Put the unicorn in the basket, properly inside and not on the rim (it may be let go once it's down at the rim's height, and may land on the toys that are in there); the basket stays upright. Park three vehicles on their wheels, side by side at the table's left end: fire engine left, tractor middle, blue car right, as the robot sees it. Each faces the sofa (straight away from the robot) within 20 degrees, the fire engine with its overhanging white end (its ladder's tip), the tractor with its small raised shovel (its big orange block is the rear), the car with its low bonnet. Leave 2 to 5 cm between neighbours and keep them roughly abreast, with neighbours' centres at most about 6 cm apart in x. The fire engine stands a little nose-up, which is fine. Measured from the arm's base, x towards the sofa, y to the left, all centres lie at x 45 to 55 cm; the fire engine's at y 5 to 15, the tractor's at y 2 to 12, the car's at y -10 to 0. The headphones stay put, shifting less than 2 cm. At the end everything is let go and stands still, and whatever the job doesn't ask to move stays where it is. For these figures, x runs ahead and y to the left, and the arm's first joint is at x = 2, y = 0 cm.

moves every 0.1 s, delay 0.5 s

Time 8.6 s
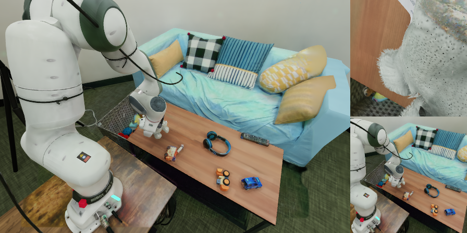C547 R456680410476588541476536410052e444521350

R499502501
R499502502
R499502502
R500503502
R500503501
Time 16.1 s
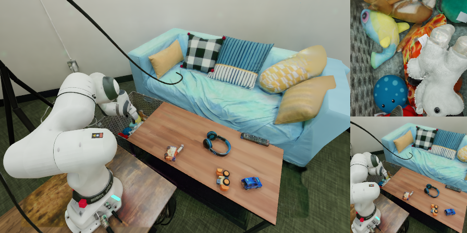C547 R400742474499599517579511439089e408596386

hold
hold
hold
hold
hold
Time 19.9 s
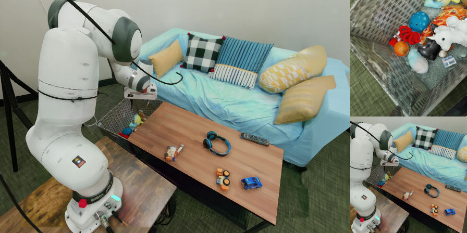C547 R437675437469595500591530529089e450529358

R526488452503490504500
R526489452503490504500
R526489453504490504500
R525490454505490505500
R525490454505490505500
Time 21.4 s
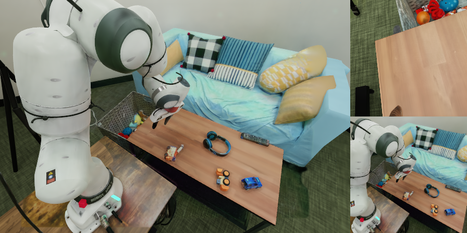C547 R475673398458590505564527572089e463520335

R525499461509491504500
R525502462510490504500
R525504464510490504500
R525508467510490505500
R524510470510491505500
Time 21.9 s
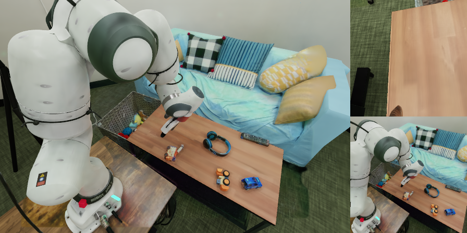C547 R488674383454588509551518584089e467520327

R517509477507493504500
R513510480506494504500
R509510483505494504500
R507509485504495504500
R506508486503496503500
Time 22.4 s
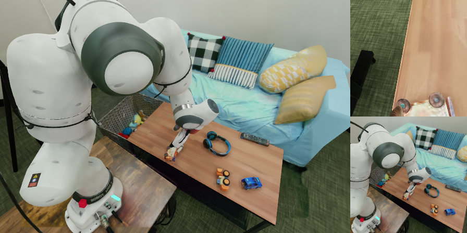C547 R499676371451586514539507592089e472522321

R504505488502497503500
R500505491501498503500
R496505493500499503500
R494506494500499503500
R493507493
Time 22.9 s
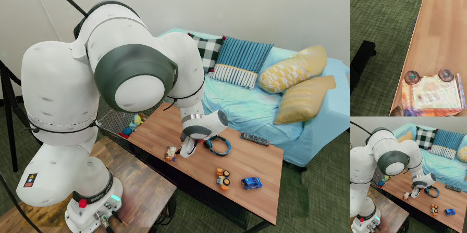C547 R503680366450585517533501594089e477526318

R494508493
R496506493
R498504494
R500503494
R501502494
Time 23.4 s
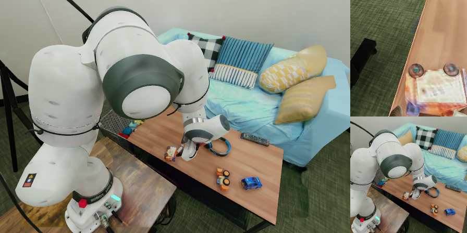C547 R503682365448584517531500595089e480528317

R501501495
R500501497
hold
hold
hold
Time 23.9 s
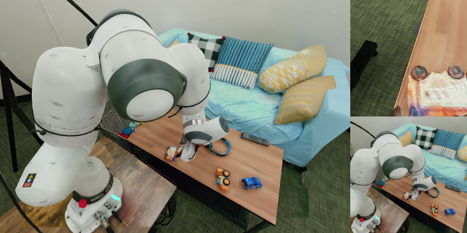C547 R502684365447583517531500595089e481529317

hold
hold
hold
hold
hold
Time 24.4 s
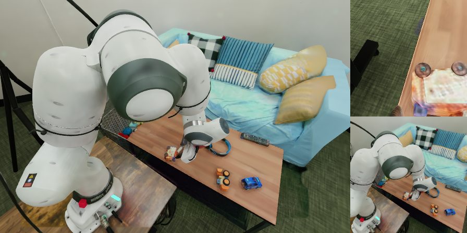C547 R502684364447583517531501595089e481529317

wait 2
R495504502
R491509504
R486515506501499500500
R483521508502499500500
R483522508
R484520507
R488514505
R492507504
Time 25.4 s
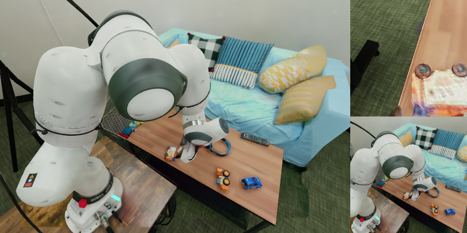C547 R501685364447583516531501595089e482530318

R495503503
R497500503
R497500503
R497500503
R495501502
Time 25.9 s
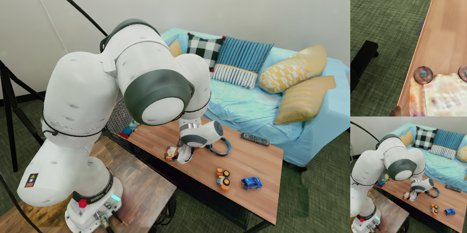C547 R497692366446582516530501595089e485533319

R495502502
R495503501
R495504502
R494507503
R493510503
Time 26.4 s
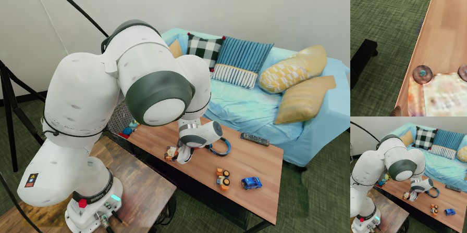C547 R497692366447583517530500596089e485533319

R492512504
R491514504
R491513505
R492513505
R494509504
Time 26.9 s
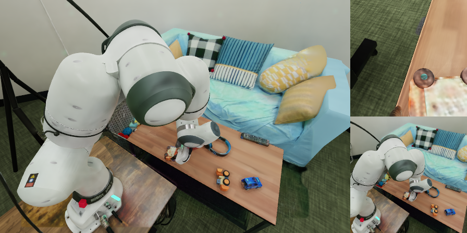C547 R495694366447583517529500596089e486534320

R497505503
R499502503
R500501502
R500500502501501500460
R500500502501501500460
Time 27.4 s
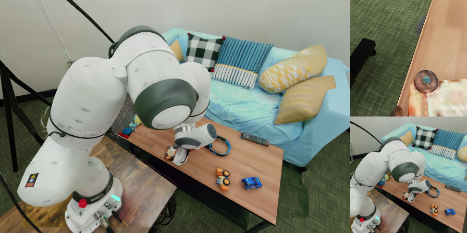C547 R492698367447583517530499596089e488537320

R500500502500501500460
R500500501500500500460
R499500501500500500460
R499493501
R500487501
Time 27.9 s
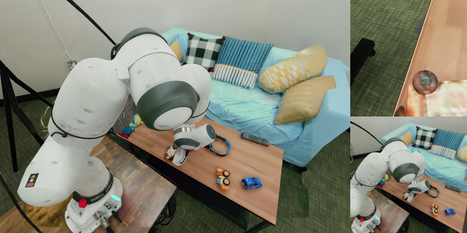C547 R492699367447583517530499595084e488538320

R500474500
R500462498
R500454496
R498450493
R497460491
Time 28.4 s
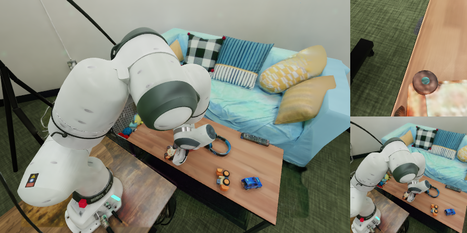C547 R492698368447583518530499595084e487536320

R496472490
R495482491
R495489492
R495491494
R497492495
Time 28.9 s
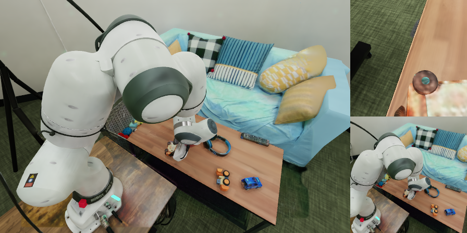C547 R493688370448583519530497595084e483531319

R499494497
R500495499
R500498500
hold
hold
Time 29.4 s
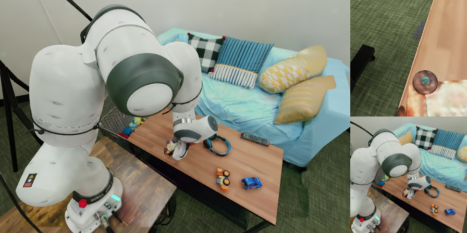C547 R492685368447583518530498595084e479527319

hold
hold
hold
hold
hold
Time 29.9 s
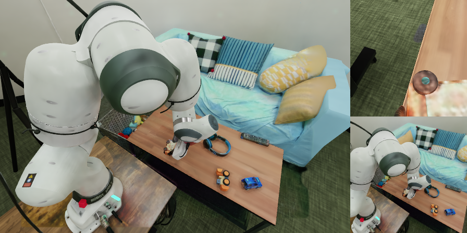C547 R491683368447583518530499595084e478526319

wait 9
R499495506496500497490
R497488511491501495490
R494482517485501490490
R493476521480501486490
R491473523477500482490
R490473521477500480490
R489475521478501479490
R490478521479501478490
R490482522481501477490
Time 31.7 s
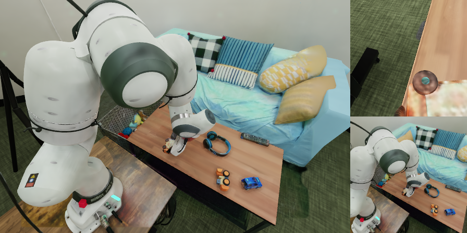C547 R490682373450586509532508595084e474524323

R490484524482501477490
R490486527483501477490
R491487529484501477490
R492489532485500476490
R492493534487500475490
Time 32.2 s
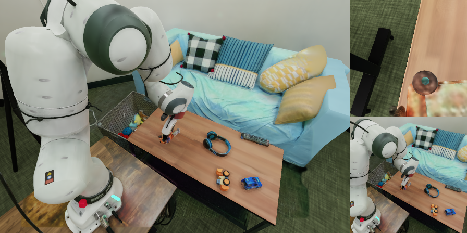C547 R484675383473595482535527590084e461519335

R492498535488500474490
R492502536489500474490
R492504536491500473490
R493506537492500473490
R493508537494501472490
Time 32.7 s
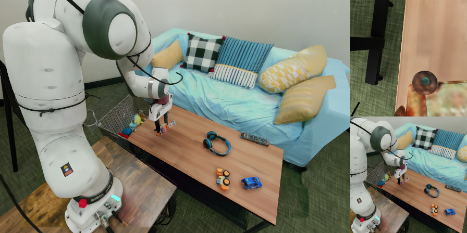C547 R478670394502593464543532585084e452520344

R493510537495501472490
R493514536497501472490
R493517534498501472490
R496523529499501471490
R498528524500501471490
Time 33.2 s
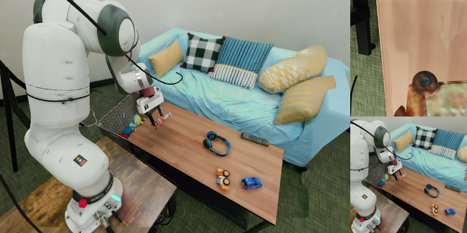C547 R472670406533583455551524582084e445527357

R500535518500501474490
R502538513500501478490
R504531509500501484490
R505527507500501490490
R505521506500501494490
